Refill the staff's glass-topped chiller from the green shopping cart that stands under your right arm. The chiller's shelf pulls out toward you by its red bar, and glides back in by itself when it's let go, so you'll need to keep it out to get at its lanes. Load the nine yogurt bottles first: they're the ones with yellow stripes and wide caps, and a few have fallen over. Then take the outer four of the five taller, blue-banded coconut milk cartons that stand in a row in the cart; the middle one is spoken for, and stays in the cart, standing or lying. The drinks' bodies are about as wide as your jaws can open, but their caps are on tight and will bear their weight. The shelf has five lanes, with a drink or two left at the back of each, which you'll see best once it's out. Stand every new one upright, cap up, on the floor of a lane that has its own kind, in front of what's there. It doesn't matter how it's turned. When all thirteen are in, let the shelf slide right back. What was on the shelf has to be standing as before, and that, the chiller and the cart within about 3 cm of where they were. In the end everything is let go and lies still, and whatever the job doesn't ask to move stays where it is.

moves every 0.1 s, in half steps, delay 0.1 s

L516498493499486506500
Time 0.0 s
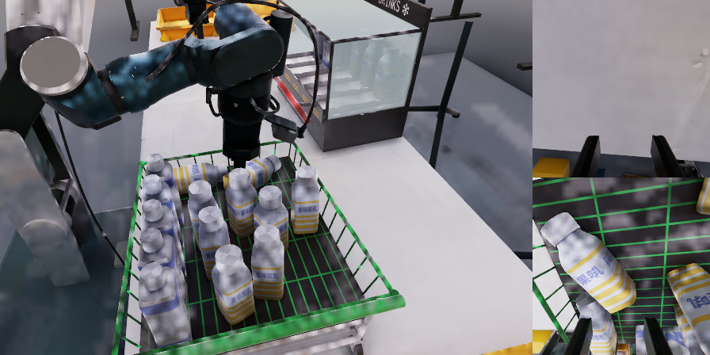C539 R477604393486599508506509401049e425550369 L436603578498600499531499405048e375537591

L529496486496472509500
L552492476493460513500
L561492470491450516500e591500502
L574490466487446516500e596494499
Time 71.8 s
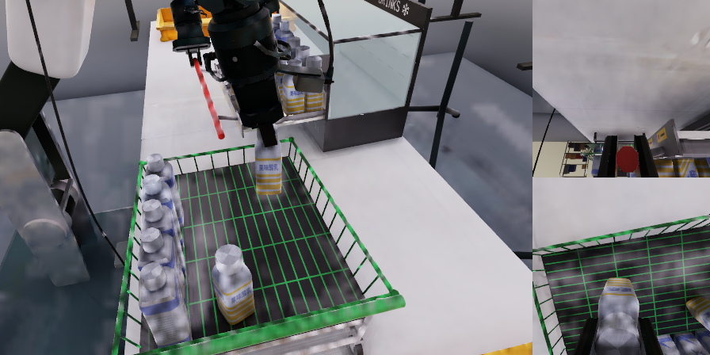C539 R493581383520598501505499400036e433482361 L439610532514582444597500525015e368548582

R514476631503488496490
R514476633503486496490
R511476635502486498490
R511476635502486498490
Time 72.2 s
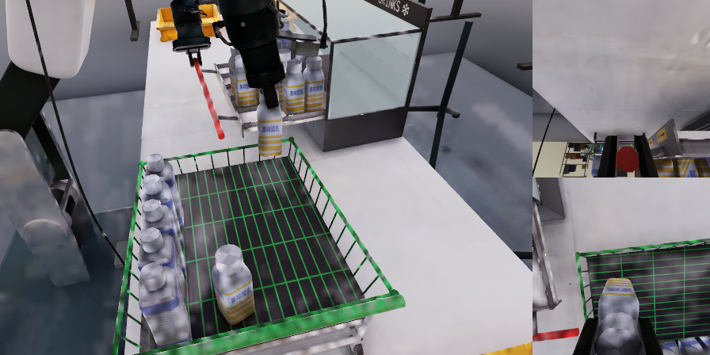C539 R494577408519598502512499401036e442496362 L439610532514582444597500525015e368548582

R503480635503484496490
R495484636505482497490
R494498629502484498490e573580580
R501506623502488498490e569570594
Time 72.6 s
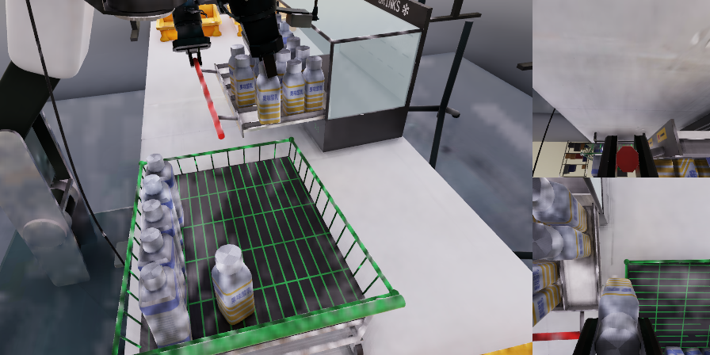C539 R494574434520598504522499402036e457512372 L439610532514582444597500525015e368548582

R508508600502492500490
R514506572
R509502537
R502500513
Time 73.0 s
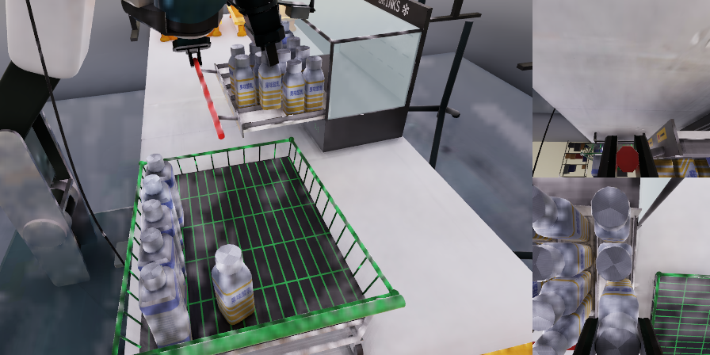C539 R496576451520598505526500404036e466521386 L439610532514582444597500525015e368548582

hold
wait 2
R505518503
R507536504502502498490
R504540501
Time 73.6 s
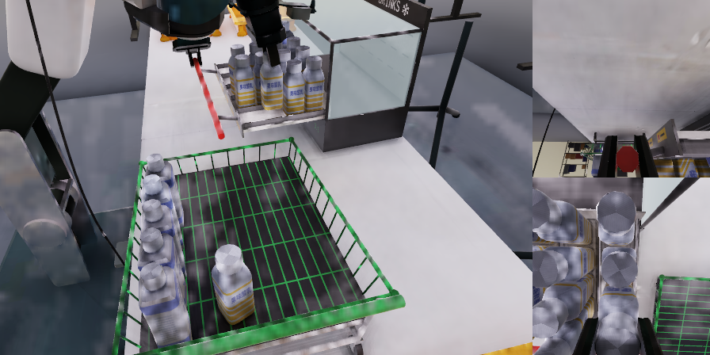C539 R497578452521598506526500403036e467523387 L439610532514582444597500525015e368548582

R500534500
R500522502
R500512502
R500504502500498500514
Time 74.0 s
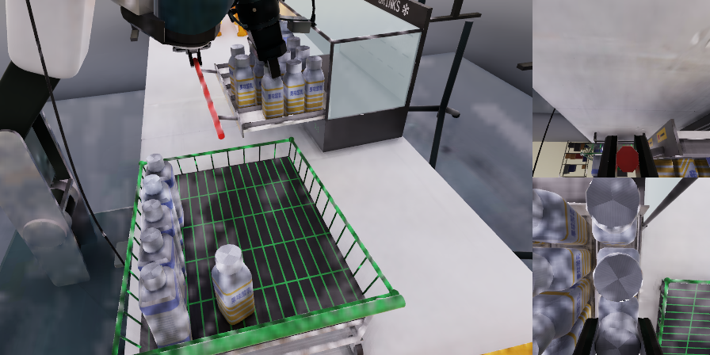C539 R497584452521598506525501403036e466525387 L439610532514582444597500525015e368548582

R500502502500498500508
R500500502500500500506e504490501
Re504490501
hold
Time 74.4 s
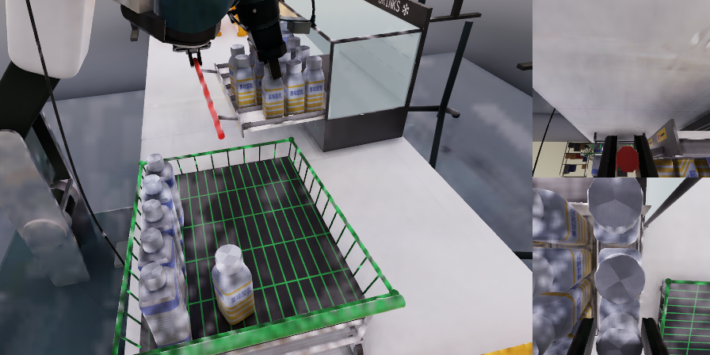C539 R497584453521598506526501403044e466525387 L439610532514582444597500525015e368548582

hold
hold
R496474499
R492446498
R490428478500506498500
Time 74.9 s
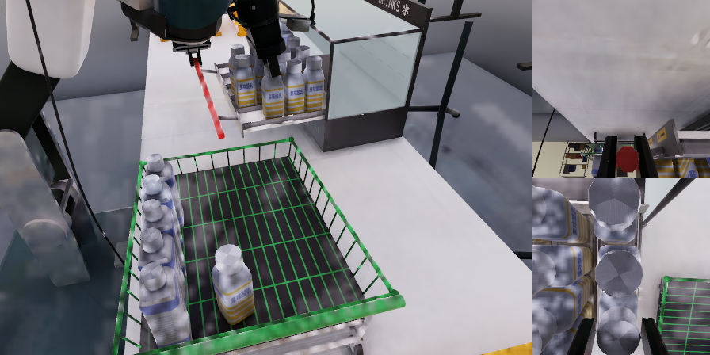C539 R496581452520598506526500403044e466523386 L439610532514582444597500525015e368548582

R487426454500510498500
R484454417500520498500
R484480391500528498500
R479502373498530502504
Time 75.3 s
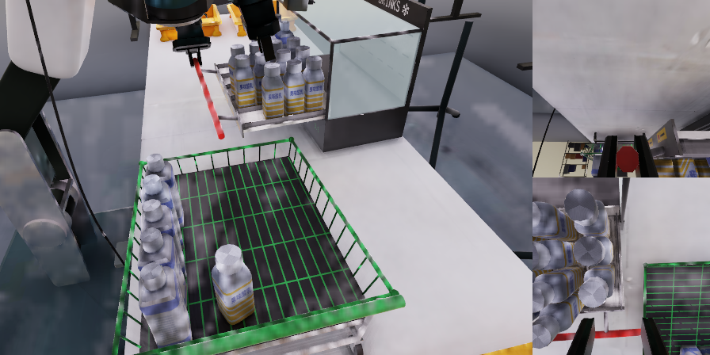C539 R493570440521598504515501401044e461513377 L439610532514582444597500525015e368548582

R479508373500528500500
R477510371500526500500
R478510367498526502500
R478510367496524501500
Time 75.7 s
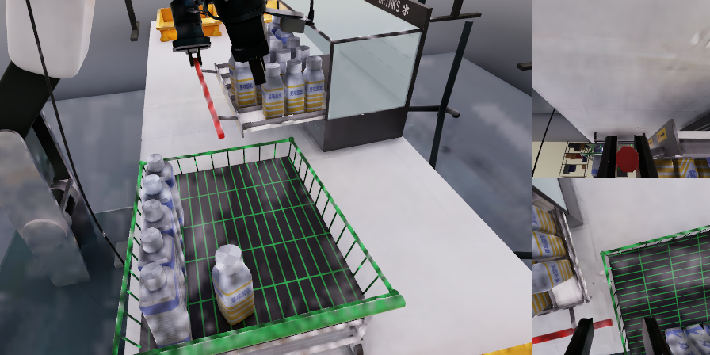C539 R489571415522598501496502400047e443496362 L439610532514582444597500525015e368548582

R476512367496524501500
R475512364498524502500
R477510365498524502500
R477510365498524502500
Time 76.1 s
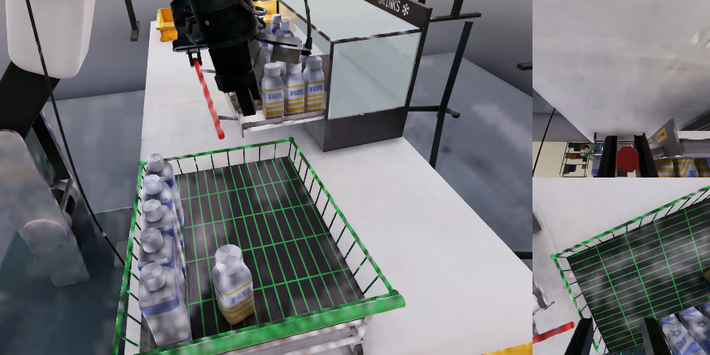C539 R485573389521598498481502402047e429473364 L439610532514582444597500525015e368548582

R478510367498524502500
R478510367498524502500
R480508369498524500500
R478508369500524498500
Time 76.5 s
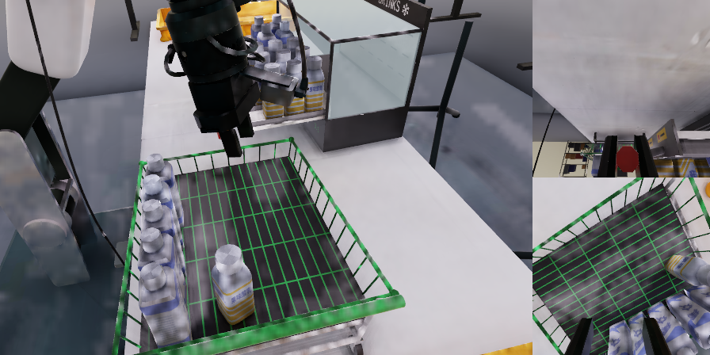C539 R481576362519598493467500406047e424468365 L439610532514582444597500525015e368548582

R479508371500524498500
R482516378500524500500
R483522384500524500500
R490536420500520500500
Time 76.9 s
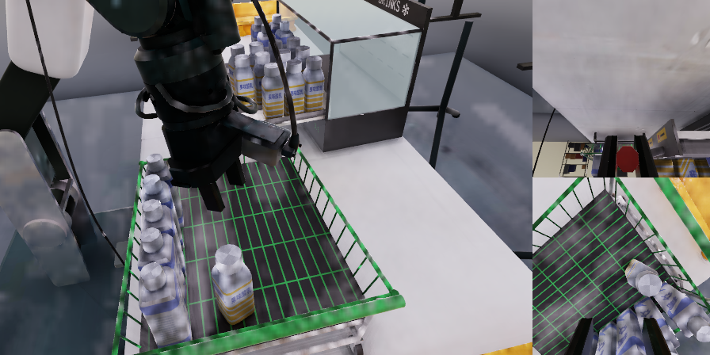C539 R477578337518598491452501412047e423472362 L439610532514582444597500525015e368548582

R497544453500516500500
R501530484500508500500
R499508494
hold
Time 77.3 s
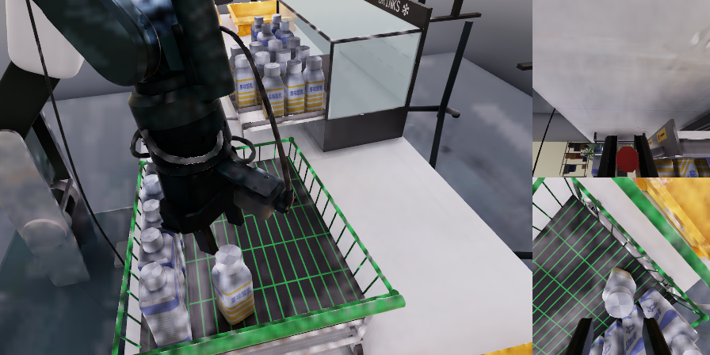C539 R476584328517598489445500417047e425478359 L439610532514582444597500525015e368548582

hold
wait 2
R505526497
R507552493
R503562495
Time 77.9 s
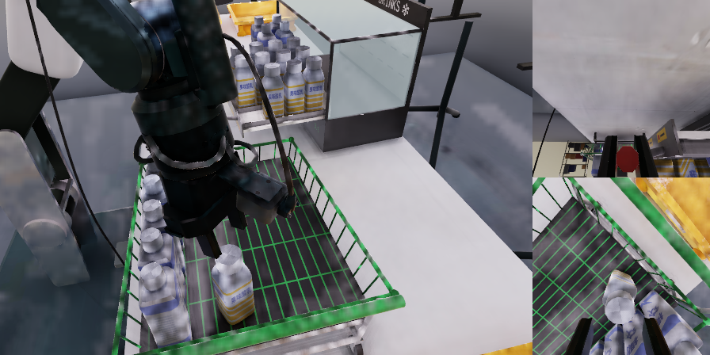C539 R477586327518598488444500417047e426479359 L439610532514582444597500525015e368548582

R501556494
R501538496
R498524498
R499508496500500500460
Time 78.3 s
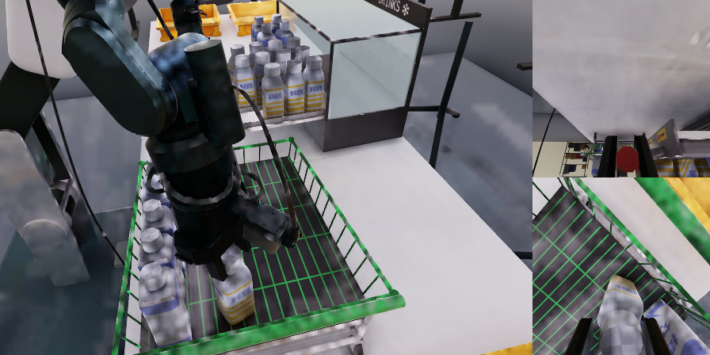C539 R478597327518598489444500417047e431487358 L439610532514582444597500525015e368548582

R496502497500500500460
R496500497500502500465
R498500498500502500465
R498500498500500500465
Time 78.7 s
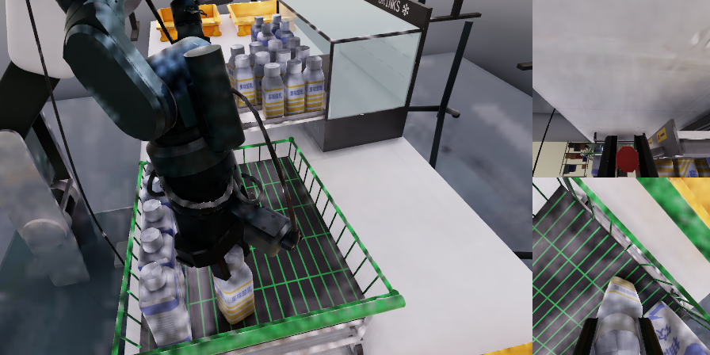C539 R478598327518598489444501417036e431488358 L439610532514582444597500525015e368548582

hold
hold
hold
R497474504
R498450508
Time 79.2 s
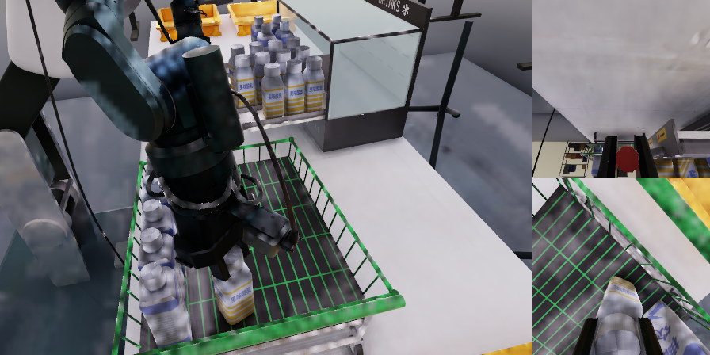C539 R477597327517598489444500417036e431487358 L439610532514582444597500525015e368548582

R507442544500490500490
R510448580500482498490
R512460613500472498490
R512466623500468498490
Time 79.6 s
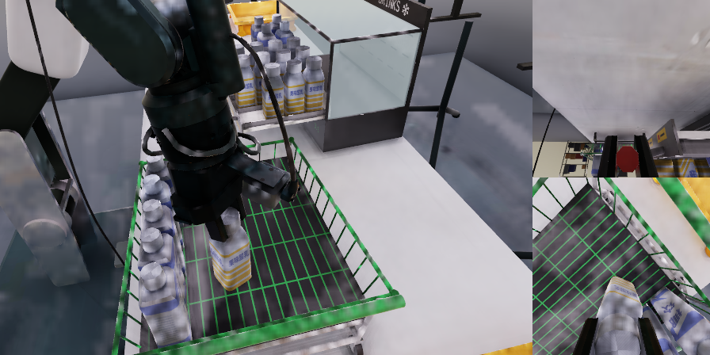C539 R478587337518598490451500413036e426478360 L439610532514582444597500525015e368548582

R512472633502464498490
R508472630500464500490
R508474632500464500490
R512474633500464498490
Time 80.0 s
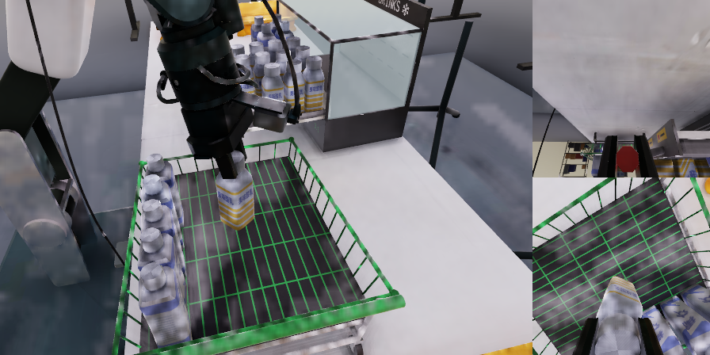C539 R479581363520598494473500404036e424472362 L439610532514582444597500525015e368548582

R512472633500464498490
R511472637502464498490e524512501
R511474637502464498490e533526497
R507476634502464500490
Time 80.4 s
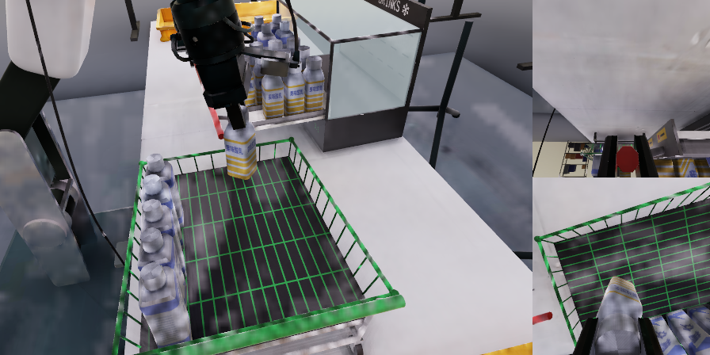C539 R481577387521598499494500400036e426473363 L439610532514582444597500525015e368548582

R509476637502464498490
R512476639503464496490
R510484641502460498490
R508492642504456499490
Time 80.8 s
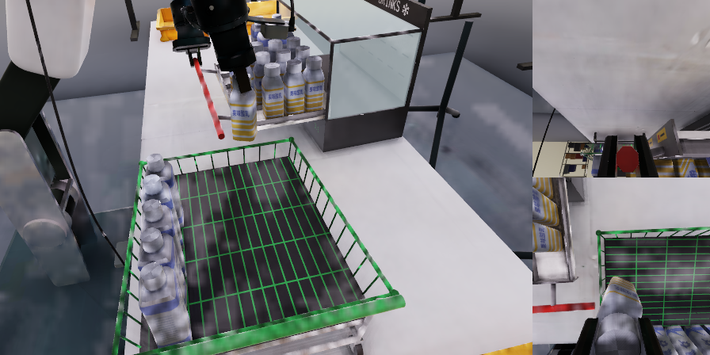C539 R482573416520598503522499402036e440490362 L439610532514582444597500525015e368548582

R507504638504454499490
R506514632502452498490
R504516603502462500490e563582570
R502512578502472500490e542558555
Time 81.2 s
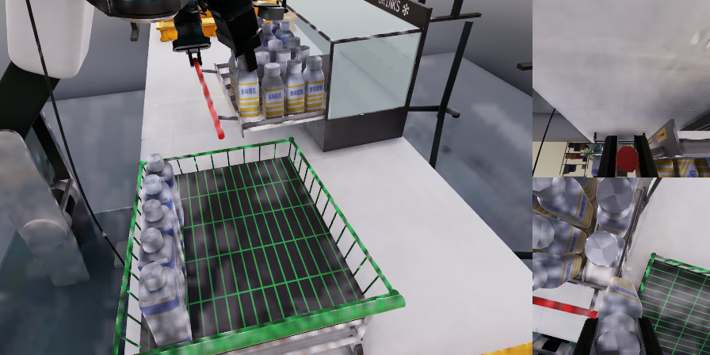C539 R483575442518598510551500414036e457513372 L439610532514582444597500525015e368548582

R502506539502486500490
R499500514
hold
hold
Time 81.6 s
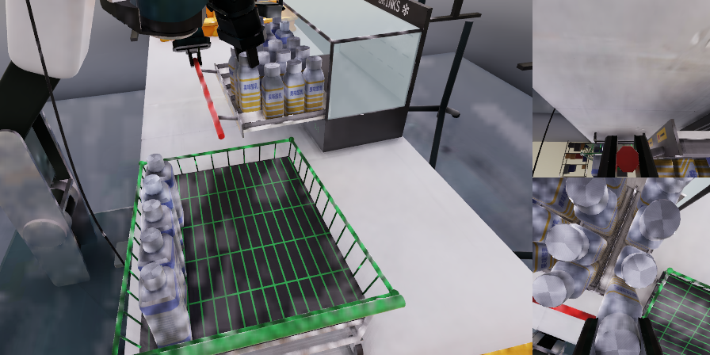C539 R483576449516598512559500419036e462519378 L439610532514582444597500525015e368548582

R503518505
R505536505502498498490
R502540502
R500534502
R500522502
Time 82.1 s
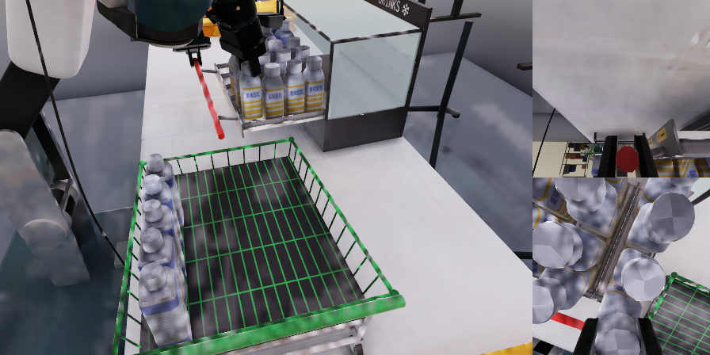C539 R484582449517598513559501419036e461522378 L439610532514582444597500525015e368548582

R500512502
R500504502500498500514
R500500502502498500508
R500500502502500500506
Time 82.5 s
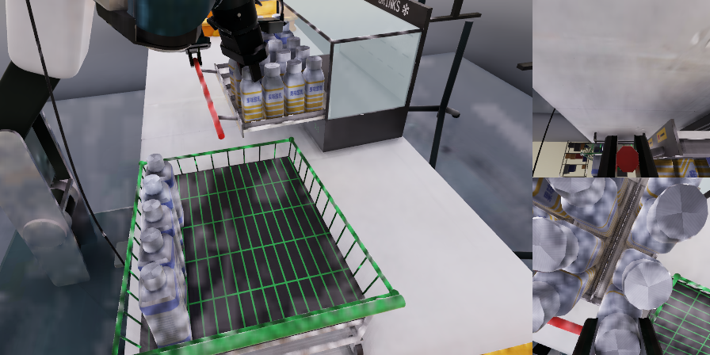C539 R484584450517598514560501420040e461523378 L439610532514582444597500525015e368548582

hold
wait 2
R497472493500502500500
R495444487500506502500
R504430450498528502500
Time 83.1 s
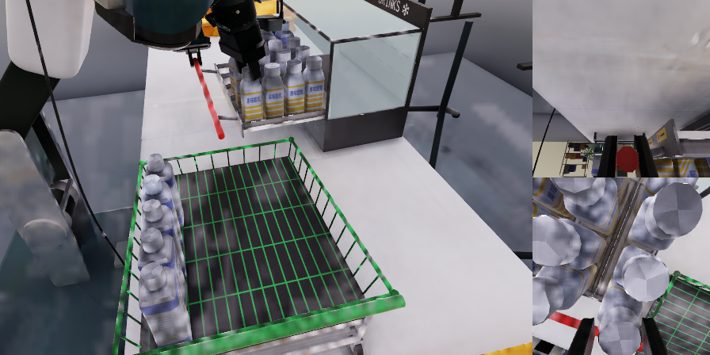C539 R483583449516598514559502419044e460522378 L439610532514582444597500525015e368548582

R509432414495548503500
R505450395494560507500
R498466391496564507500
R475482391498564512505
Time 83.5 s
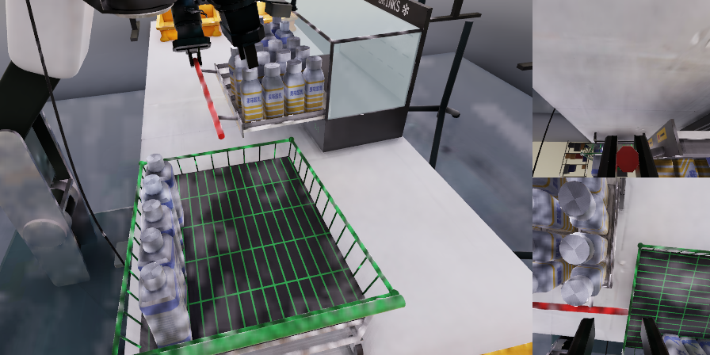C539 R484569432515599505526501403044e453507368 L439610532514582444597500525015e368548582

R459490392497564514505
R438500392499564516500
R426504393501564516500
R414510391500564520500
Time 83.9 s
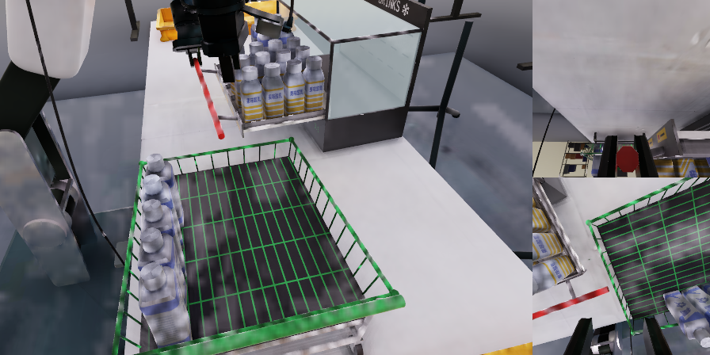C539 R474568411506600502479503402048e435484362 L439610532514582444597500525015e368548582

R410512392502566521500
R407514395507566518500e431414547
R407512397509566516500e437442536
R414518401509564516500
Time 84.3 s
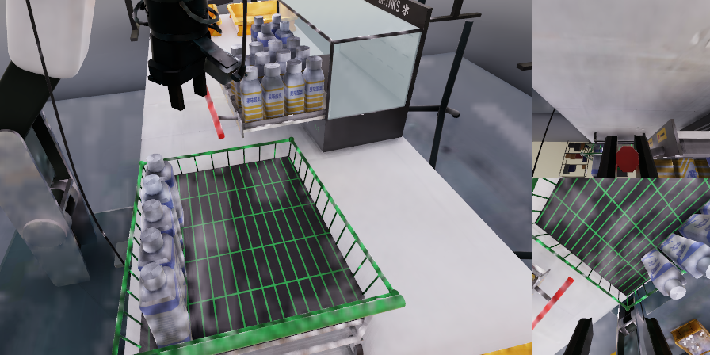C539 R456570390494600507438502422048e420462369 L439610532514582444597500525015e368548582

R426524411510564512500
R456534444509550508500
R482542470507536504500
R496528491506518501500
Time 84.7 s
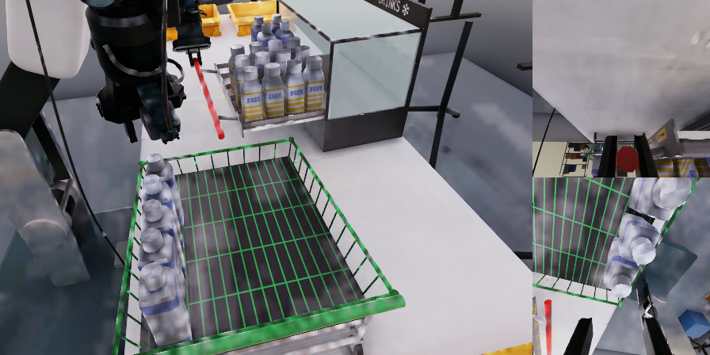C539 R444576376491598517413500452048e414460369 L439610532514582444597500525015e368548582

R497508495502506502500
hold
hold
hold
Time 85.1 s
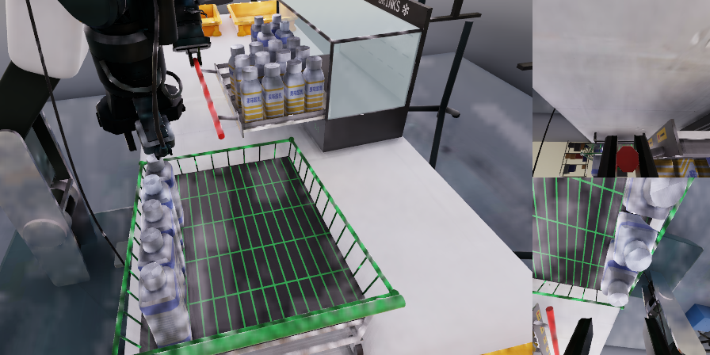C539 R444578375491598519410500456048e415462368 L439610532514582444597500525015e368548582

hold
R502512502507492504500
R502524502515484507500
R499538504516484509500
R497548505514486509500
R494546509509492506500
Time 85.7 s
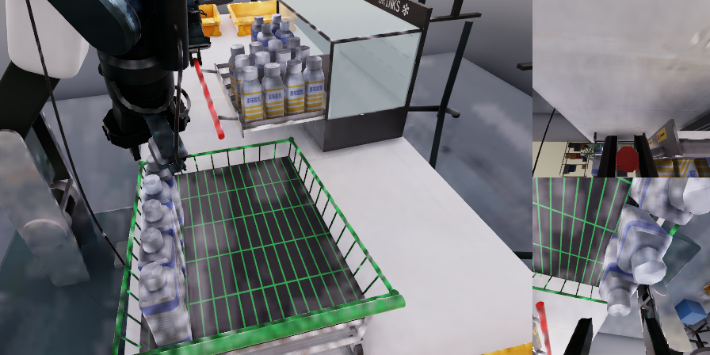C539 R444582375485595526414500448048e418468364 L439610532514582444597500525015e368548582

R493540507
R493528503
R496516501
R498506500500500500460
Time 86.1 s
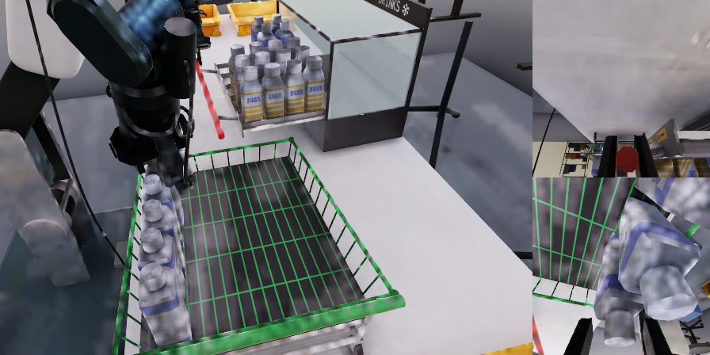C539 R443591377481594529416500445048e423475361 L439610532514582444597500525015e368548582

R498502500500500500460
R498500500500500500466
R500500500500500500475
R500500498500500500476
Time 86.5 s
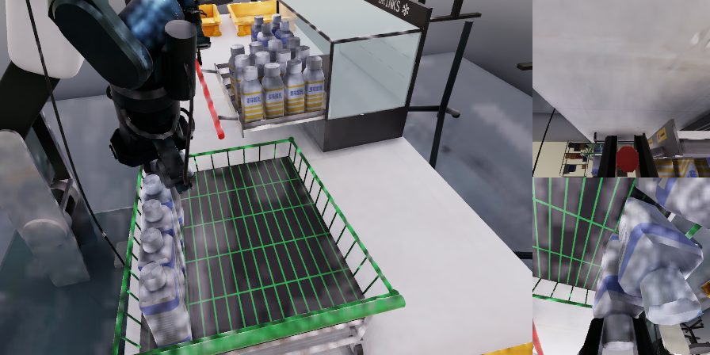C539 R443591377481594529416500445026e423475361 L439610532514582444597500525015e368548582

R498500500500500500476
R498470498
R496440497
R513420517
R527416536
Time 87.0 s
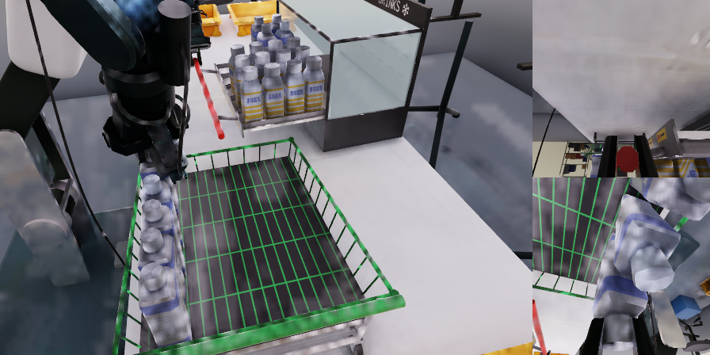C539 R442583377481594529416499446025e420471362 L439610532514582444597500525015e368548582

R553434572500496498490
R568456596498494498490
R573472611500490498490
R573478613502490498490
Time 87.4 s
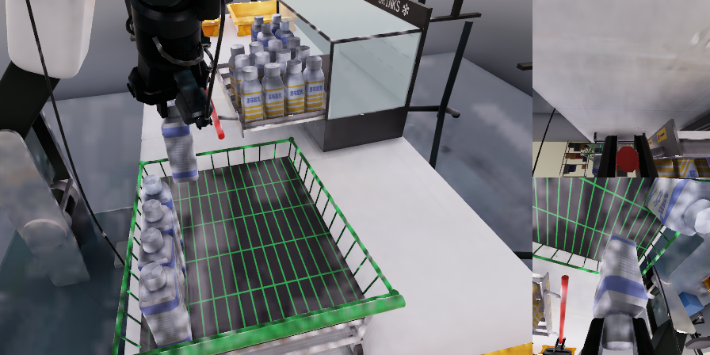C539 R453572392481594528416499445025e421468364 L439610532514582444597500525015e368548582

R565482619502492498490
R558484624500494498490
R536488632503494496490
R521490639505494497490
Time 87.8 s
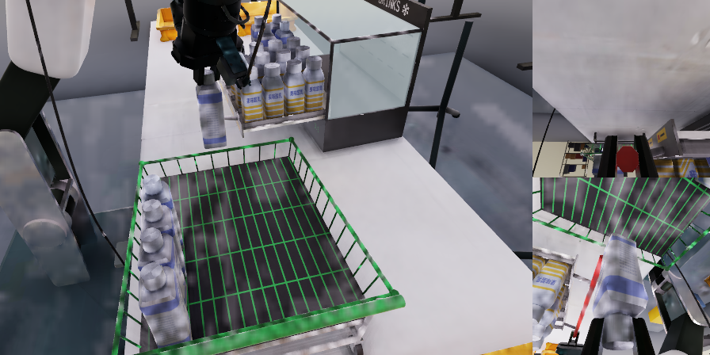C539 R465569416480594526418498443025e434483362 L439610532514582444597500525015e368548582

R498492640504494499490
R487492642505494497490
R477492640502494498490e595608575
R476494638e595596597
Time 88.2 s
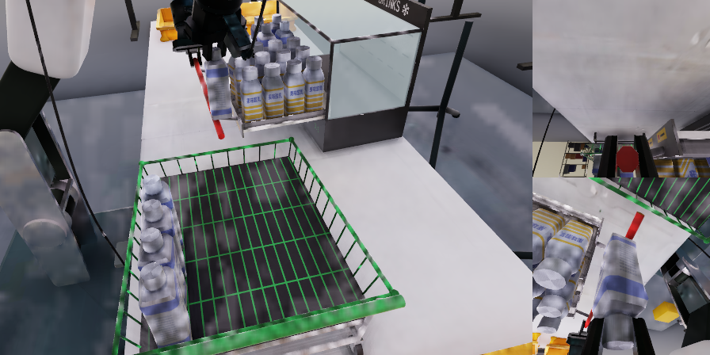C539 R465568443480594527418499442025e452505368 L439610532514582444597500525015e368548582

R476492640504496499490
R474492636
R473492633
R472490635
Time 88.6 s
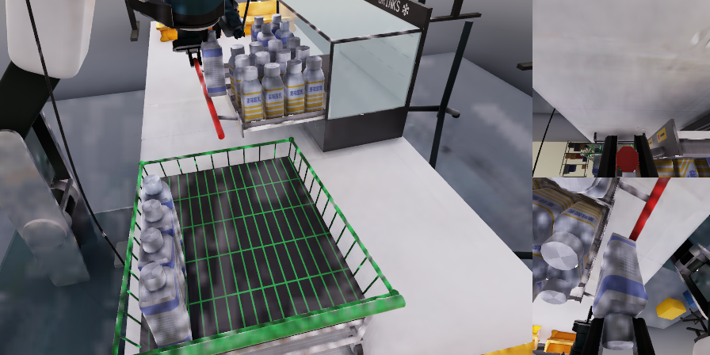C539 R460567471480594527419499442025e469520391 L439610532514582444597500525015e368548582

R472490635e534522646
R473490633e517514644
R474492629
R476490626
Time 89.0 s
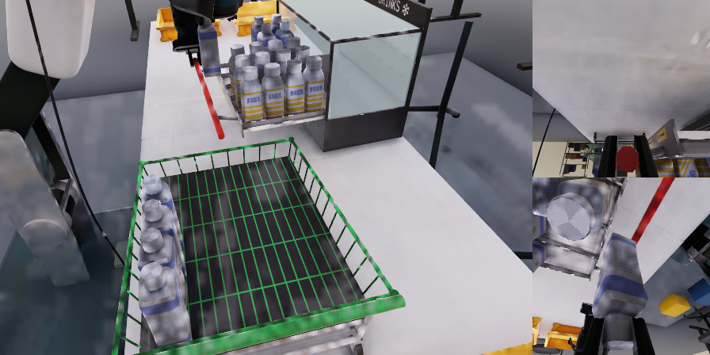C539 R454566498480594527419500441025e475523419 L439610532514582444597500525015e368548582

R509498604
R542504582
R581514562
R601516555
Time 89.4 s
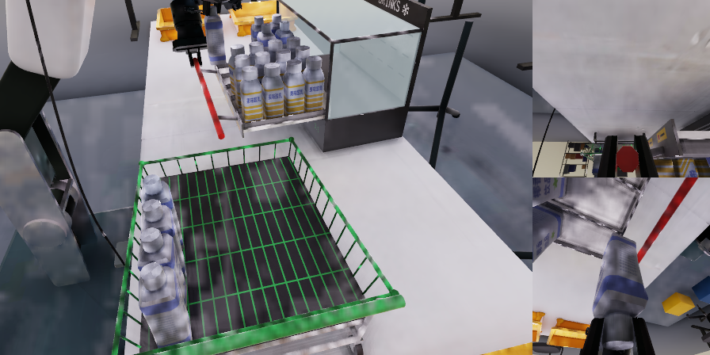C539 R457566517480594527420500440025e474522437 L439610532514582444597500525015e368548582

R590514539
R565508532
R531502519
R509496508
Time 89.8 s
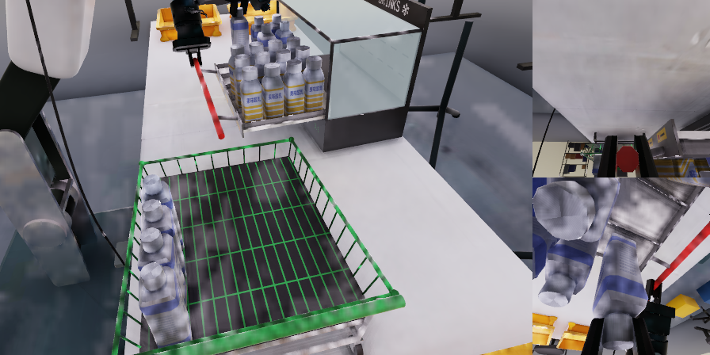C539 R475570525480594527420500441025e471519447 L439610532514582444597500525015e368548582

R497496504
R499496504
R499494504
R500496502
hold
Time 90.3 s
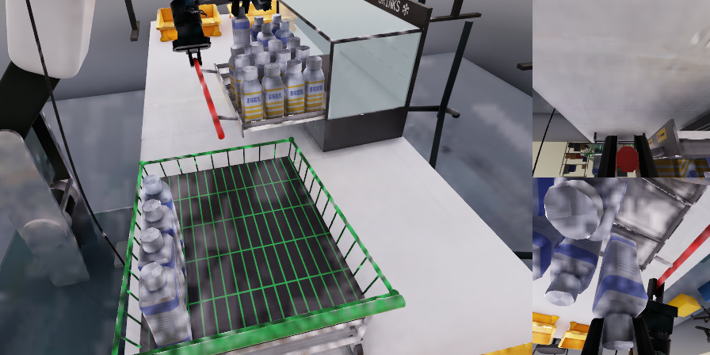C539 R476570526480594527419500441025e471519447 L439610532514582444597500525015e368548582

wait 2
R502518500
R506538501500500498490
R504544499
R500536498
